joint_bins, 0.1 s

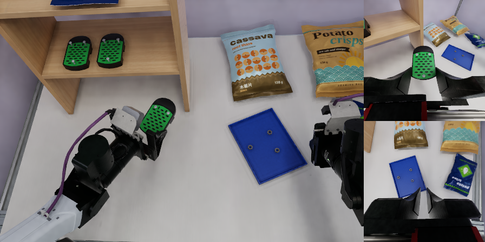R joints 6 56 34 -14 0 0, 293 -276 140, 80 8 -59, 10 -100 0, 17. L joints -27 66 24 31 3 0, 322 128 176, 85 -50 -17, -51 -86 1, 65. Camera -14 -12 852, 46 9 -88, 4 -100 -8

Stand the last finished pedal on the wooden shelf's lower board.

128 128 128 128 128 128 46 123 130 138 123 109 127 71
